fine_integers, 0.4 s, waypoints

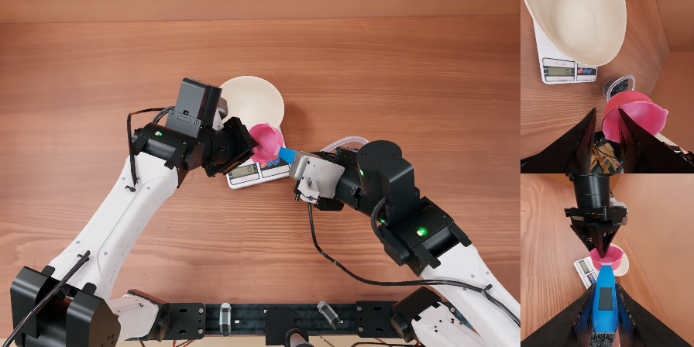R 264 -39 249, 57 65 -51, 81 -34 48, 26. L 309 53 195, 25 -56 -79, 30 -73 61, 30. Camera 28 24 902, 31 2 -95, -1 -100 -2
26415,-3921,24884,-19732,-17274,-14920,2650,30927,5271,19471,24431,4942,1931,2954

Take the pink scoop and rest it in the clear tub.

26606,-4173,25113,-19811,-17369,-15029,0,29785,6569,22142,24661,2992,2112,3010
